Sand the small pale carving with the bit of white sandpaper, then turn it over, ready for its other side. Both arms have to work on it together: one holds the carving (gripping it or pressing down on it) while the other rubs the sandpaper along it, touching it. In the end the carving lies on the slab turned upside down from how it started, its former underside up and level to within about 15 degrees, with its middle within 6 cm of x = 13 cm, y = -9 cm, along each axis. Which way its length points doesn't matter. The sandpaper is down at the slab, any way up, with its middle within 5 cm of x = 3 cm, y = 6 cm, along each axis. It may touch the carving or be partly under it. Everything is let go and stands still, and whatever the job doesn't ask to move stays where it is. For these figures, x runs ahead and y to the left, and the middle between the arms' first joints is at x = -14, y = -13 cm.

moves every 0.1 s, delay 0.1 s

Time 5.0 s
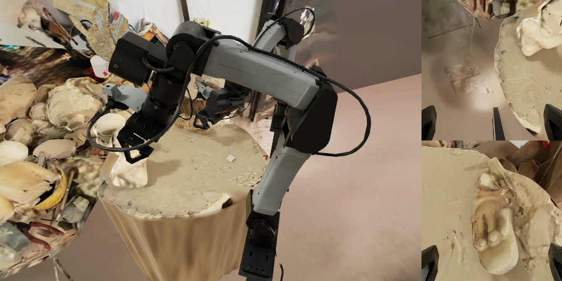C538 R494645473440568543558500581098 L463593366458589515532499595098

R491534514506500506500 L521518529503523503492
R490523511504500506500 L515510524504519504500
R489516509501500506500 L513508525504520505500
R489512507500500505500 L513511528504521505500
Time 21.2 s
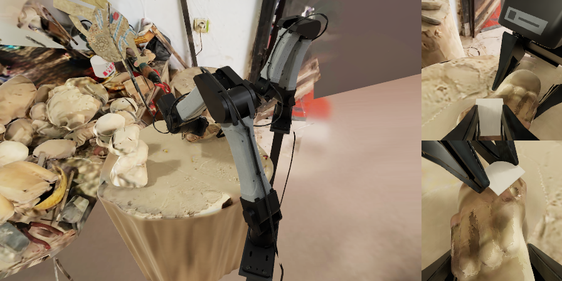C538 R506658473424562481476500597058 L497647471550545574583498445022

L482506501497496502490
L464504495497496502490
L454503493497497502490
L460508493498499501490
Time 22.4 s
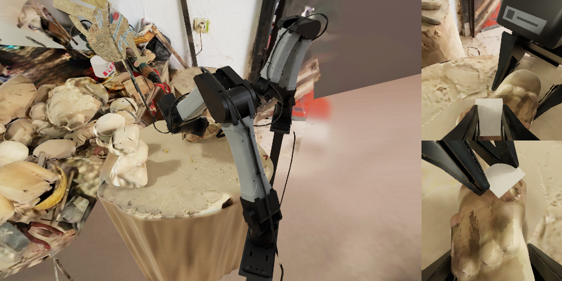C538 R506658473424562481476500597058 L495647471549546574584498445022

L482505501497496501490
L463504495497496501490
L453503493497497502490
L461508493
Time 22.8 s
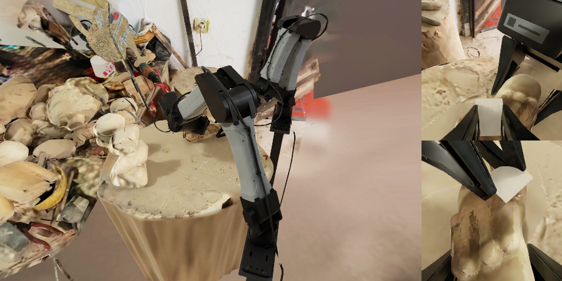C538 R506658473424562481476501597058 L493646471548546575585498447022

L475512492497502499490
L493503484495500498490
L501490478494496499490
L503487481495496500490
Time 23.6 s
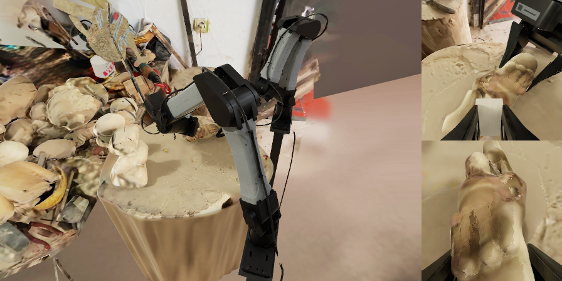C538 R506658472424562481476501597058 L487641459541552575589495455022

R500482500 L503498459491487504490
R500474500 L503502458491488504490
R500473499496500495490 L504507457491488503490
R503481500493500489490 L504509457491488503490
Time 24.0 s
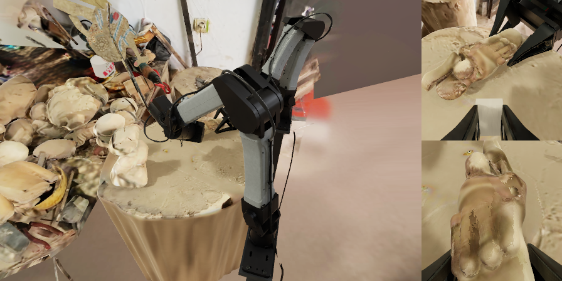C538 R504651471422559479476502597058 L489639445531558576594494466022

R506488500491500484490 L506511457491488503490
R508493500489500482490 L506512457491489503490
R510495497488499481490 L506513457491489503490
R510494494487498481490 L506515457491489502490
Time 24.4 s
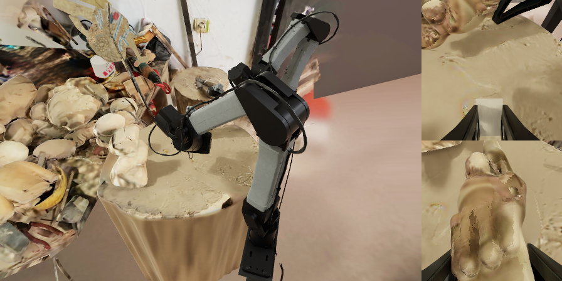C538 R502643471426563476478511597058 L492641432523562575597494475022

R509493493486498482490 L507518457491489502490
R508493491486498483490 L508520457490490503490
R508494491486498483490 L508520458490490503490
R508497490486498482490 L507523459489490503490
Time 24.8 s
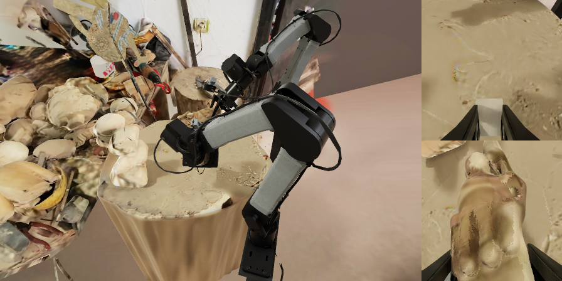C538 R501639470434568468481526595058 L495645419514567573599494487022

R507498490486498482490 L507526461489489503490
R507499490486498483490 L507527464489490503490
R508500491488497486490 L505522472491492502490
R508500490488497486490 L501520480493494502490
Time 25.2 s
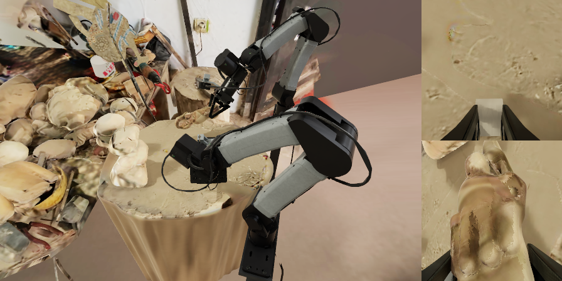C538 R500636468444572458487542590058 L499652405503573568600495500022

R507499490489497486490 L499519485494497502490
R505498490489498487490 L499520488495498502490
R505497491490498489490 L497516491496499503490
R507498492491498490490 L496514493497499503490
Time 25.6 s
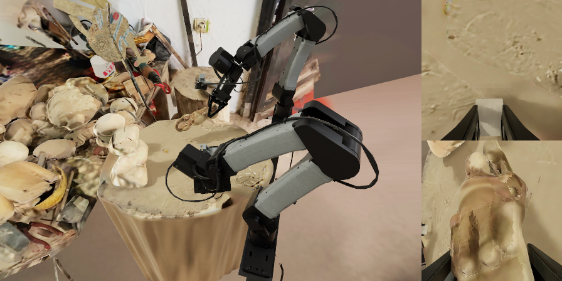C538 R499635466451572452491551586058 L501657401501576566600495504022

R508500494493498492490 L495510495497499503490
R507500493492498490490 L495508496497500503490
R505499492490498489490 L496507497497500503490
R503497490488498488490 L496508497497500502490
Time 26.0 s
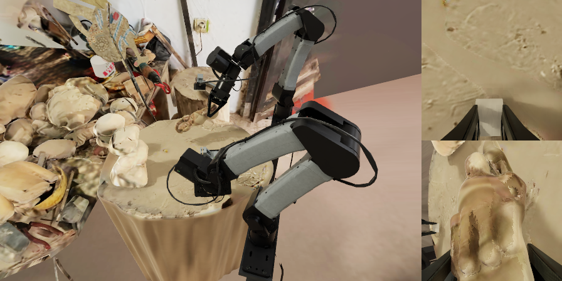C538 R499635465455572448495557582058 L500659400500576565600496505022

R503496490488498487490 L497509497497500502490
R506497491490497490490 L497508497497500502490
R508499493493497492490 L497506497497500502490
R510501496495497494490 L497505498497500502490
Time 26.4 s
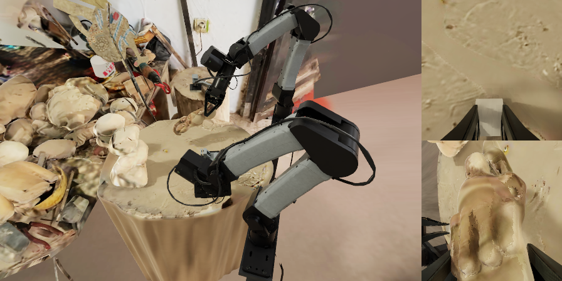C538 R497634463459571442500563577058 L500660400500576565600496505022

R510501497496497495490 L497505498
R509501497497498496490 L497505498
R508501497497498496490 L498504498
R507501498498498496490 L499503498
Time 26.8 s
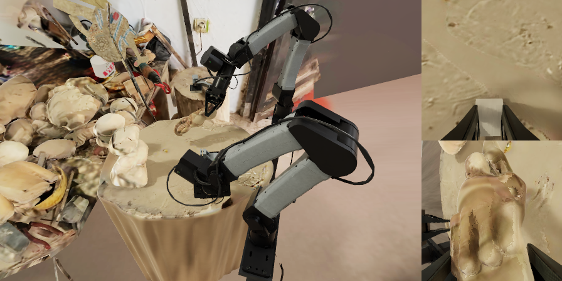C538 R498634463461570440500565576058 L500660400499577564600497505022

R506501499499498497490
R504501500
hold
hold
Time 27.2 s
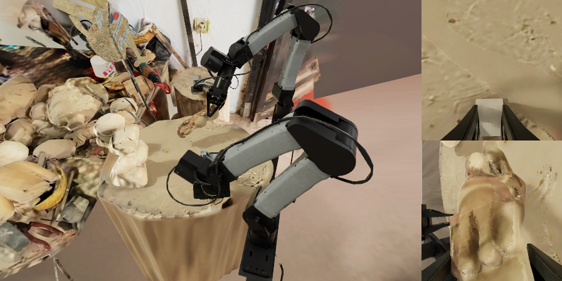C538 R500634462465571439502566575058 L499661399498578563600498505022

hold
R498499500
R498499500
hold
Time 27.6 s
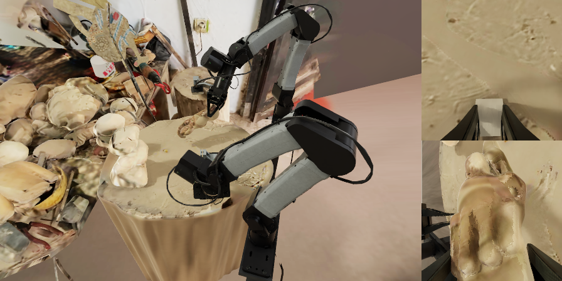C538 R500634462465571438502566575058 L499661399498578563600498505022

hold
hold
hold
R496498495494501495490 L501500501501500499533
R493496490488501489490 L501500501501500499533
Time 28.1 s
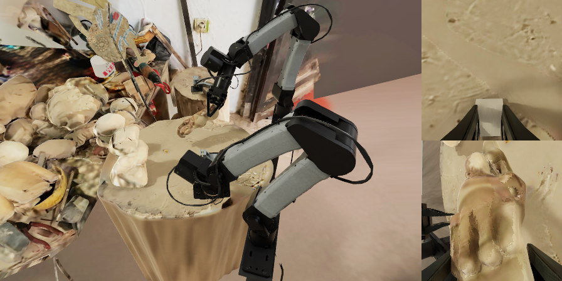C538 R499634462465570438501566575058 L499661399498578563600498505025

R491494486483502484490 L501499501501500500527
R493493483480501481490 L500499501
R497493481478501479490 L499488502501500502507
R499492480477501478490 L498477504502500504506
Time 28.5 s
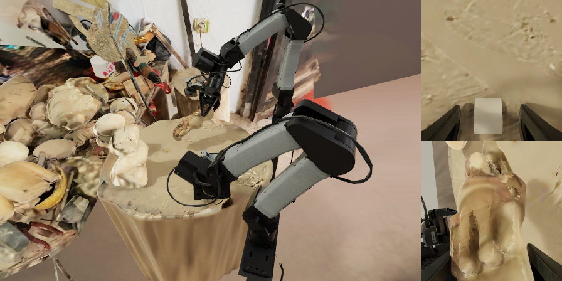C538 R494633459472565430511575565058 L500661399499578563600498505055

R499491480477501477490 L497469508503499510510
R499490480477500478490 L494465511504499516507
R497487481476500478490 L492467513504497519510
R497486481476500478490 L489471514503495520507
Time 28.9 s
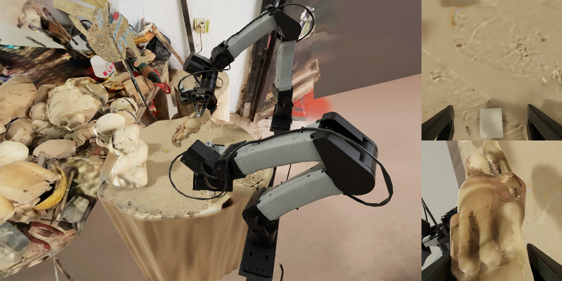C538 R492632455481556419526582551058 L500654402492574567600508503066

R496484482476500478490 L487475516503494520510
R496482482475500479490 L483477518504493521507
R497481484477500481490 L480478520505492523510
R498481486479500482490 L477475522506491525507
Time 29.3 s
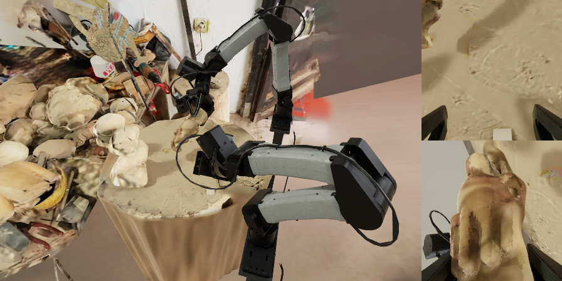C538 R489630450490539409545584531058 L500646408478567571595530500080

R501485490485499487490 L475472525507491526510
R503491494490499491490 L472468526509490527507
R505496496494498494490 L471466527510490528510
R506500497496498495490 L473467526511490527507
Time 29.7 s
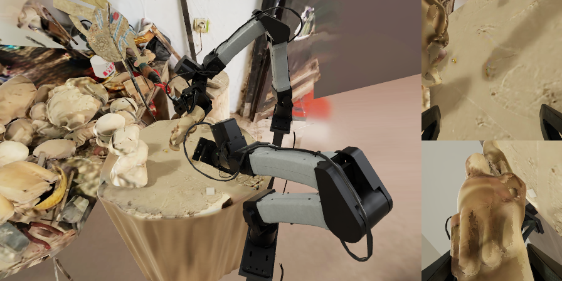C538 R487626448491529405553582520058 L498641415466559573587549501091

R507502498497498495490 L476470519510491522500
R507503498497498496490 L477467517510492521500
R506503499498499497490 L480466515510493520500
R505504499499499497490 L482468515509494519500
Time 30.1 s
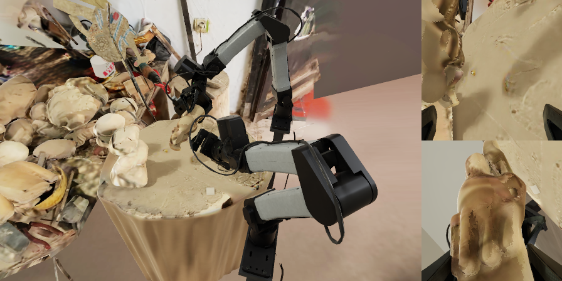C538 R488625447493526404555582518058 L494638423453548574576565506097

R504503499 L486472513509495516500
R502502499 L486474510508494514500
L488475508508495513500
L489477507507495512500
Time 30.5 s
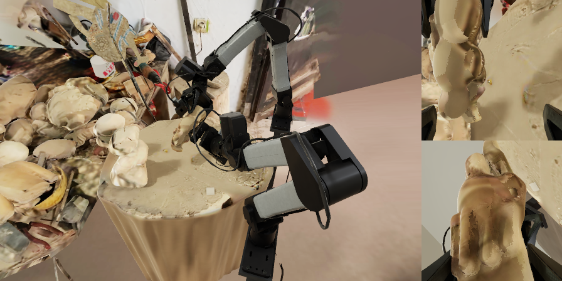C538 R488625447494525403556581517058 L492634427447539575567573509097

L489477507507495511500
L490479507507496511500
L491480505506496509500
L492481503506496508500
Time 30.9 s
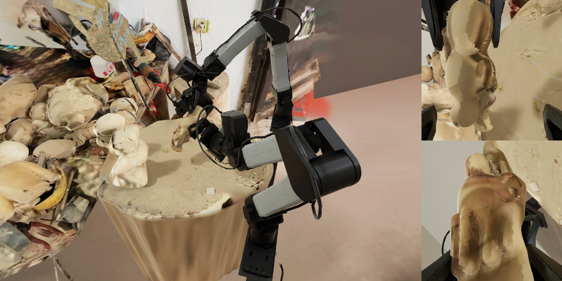C538 R489625447494525403556581517058 L491631429444534576562578510097

L493483501506496506500
L494486501505496504500
L494489500504496503500
L494490499504496503500
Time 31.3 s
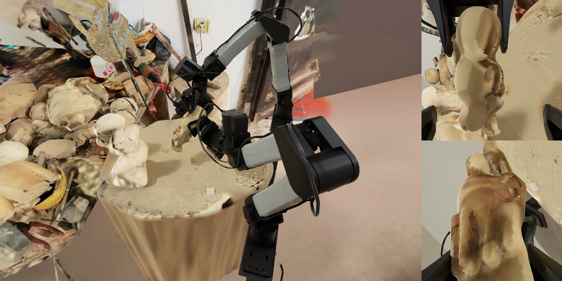C538 R489625447494525403556581517058 L491629430443530577559580512097

L494490499504496503500
L495491500503497502500
L497494500502498501500
L499497500
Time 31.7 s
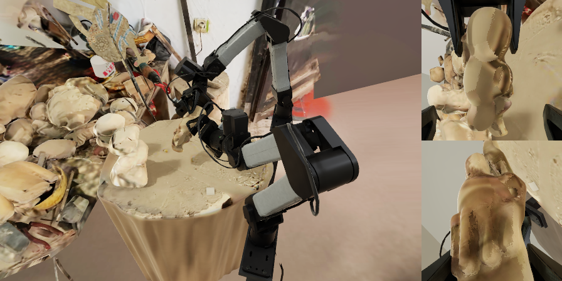C538 R489626447494525403557581517058 L489627430441527576557581515097

L500498501
L500498501
hold
hold
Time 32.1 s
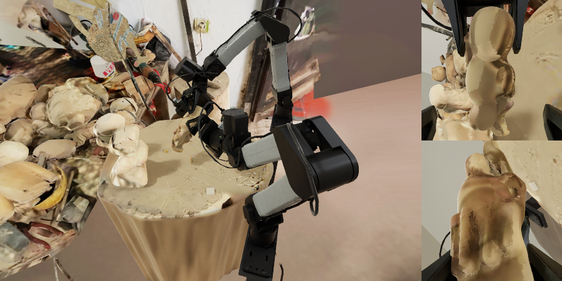C538 R489626447494525403557580517058 L489627430440527575556581516097

L493501509
L486503518502499499500
L488501518
L486494519505500500500
L486487518508500501500
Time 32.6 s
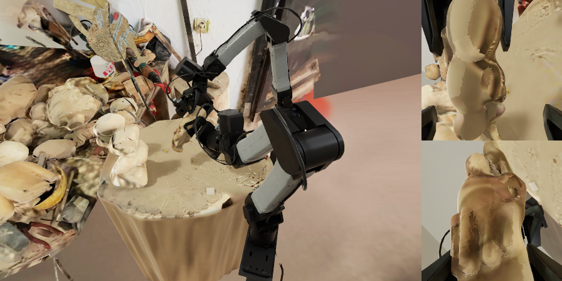C538 R489626447494525403557581517058 L487632433440531573558581513097

L485489520507500500500
L489492517506501500500
L491492514506501500500
L492493512505501500500
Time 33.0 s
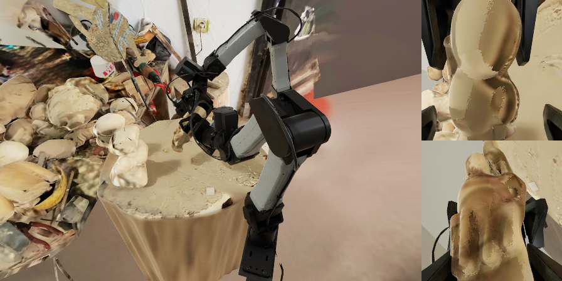C538 R489626447494525403557581517058 L483631437439529574557581516097

L493494512504501500500
L493494511504501500500
L493495510503501500500
L494496509503501499500
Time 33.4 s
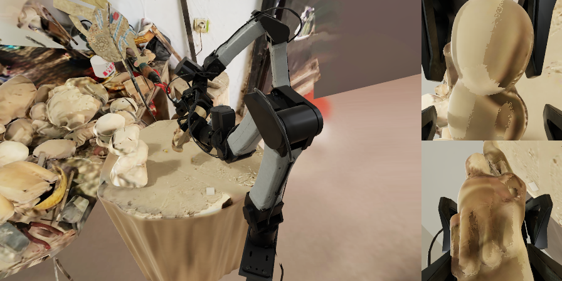C538 R489626447494525403557581517058 L481631440438527574557580518097

L494496508
L496496507502502499460
L497496505502501499460
L498497504502501499460
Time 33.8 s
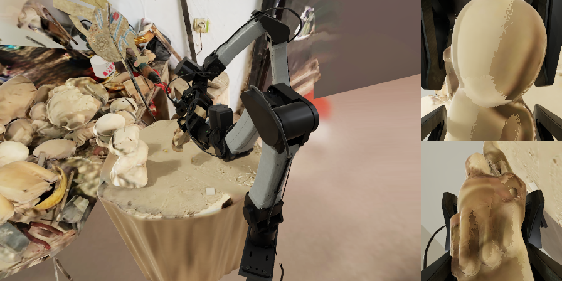C538 R489626447494525403557581517058 L480631442438526574557580519079

L498496503502501500460
L498497503502501500460
L498496503502501500460
L499496503
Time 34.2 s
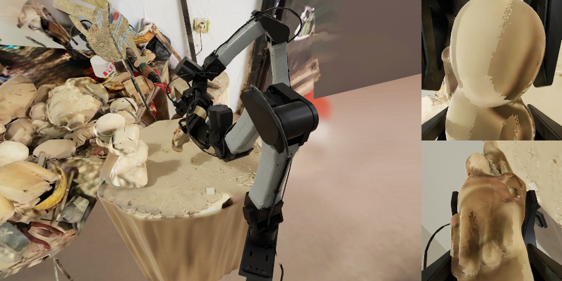C538 R489626447494525403556581517058 L480631442439526575557580518065

L499496503
L499496502
L499496502
L500496501
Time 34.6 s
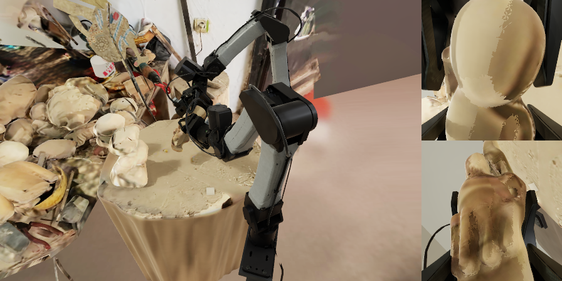C538 R488626447493526404557581517058 L480632442439526575557580518065

L500496501
L500496501
L500496501
L500496501
L500496501
L500497501
L500496501
L500497501
R500499500500500501535 L500497501
R500499500500500501535 L500497501
R501499500500500500530 L500497501
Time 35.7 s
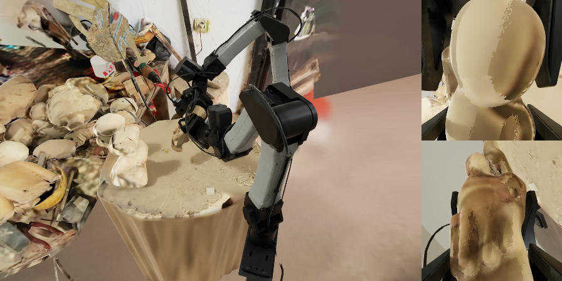C538 R488626447493526404557581517076 L479631443440526575558580519065

hold
L500504497
L500504497
L500504497
L500504497
L500504497
R501495514 L500504497
R502491529 L500504498
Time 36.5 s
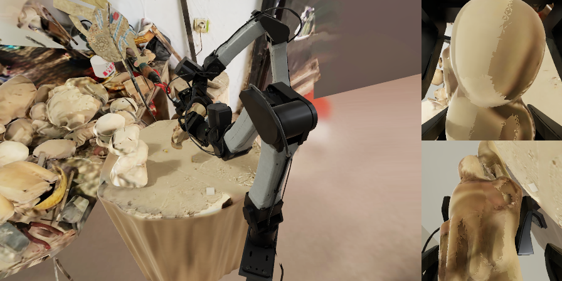C538 R489626447493526404556581518092 L479630443440524576557579520065

R502490527 L501504498
R501484534500500502500 L501506498496500497490
R505482536501499503500 L502507497494500495490
R508480540502499503500 L502506498492500493490
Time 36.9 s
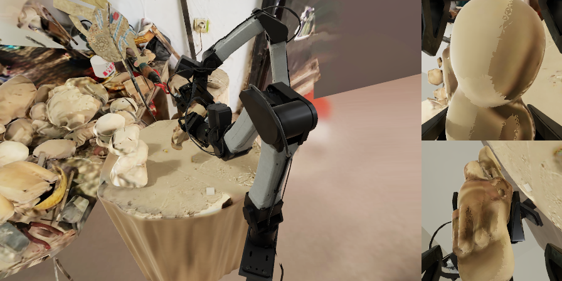C538 R489624456493527404556581518092 L480631443440526576558579518065

R509481544506501505500 L503504499489500490490
R513485544511502505500 L503504501487500487490
R515489534511502504500 L503503502488500487490
R514487535514502506500 L505509499485501485490
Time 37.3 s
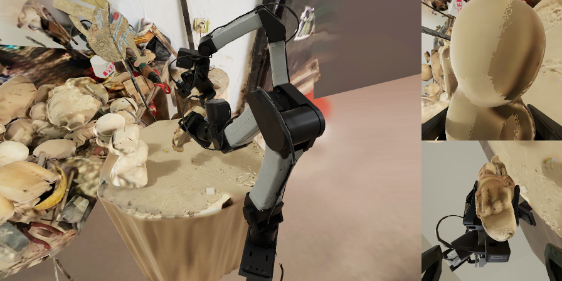C538 R489619467489529405552583520092 L480632442442536573562577511065

R513484539516503508500 L507515497482501482490
R509486532514502507500 L507513496485501485490
R508492521510501504500 L509510496484501484490
R507497509506500500500 L510512494482501482490
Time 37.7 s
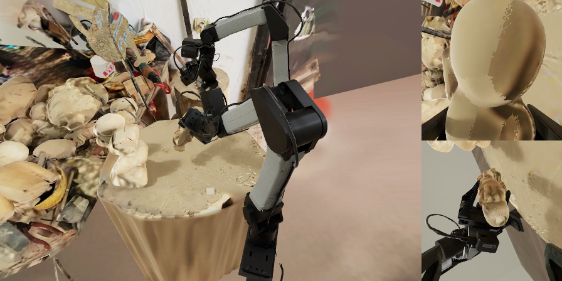C538 R491615478482540410545585529092 L480633443448554566572570500065

R506499505504500498500 L510512494479500480490
R504498504503500499500 L511514494478500478490
R503498504503500499500 L514521491475500477490
R501497504 L516524487473500475490
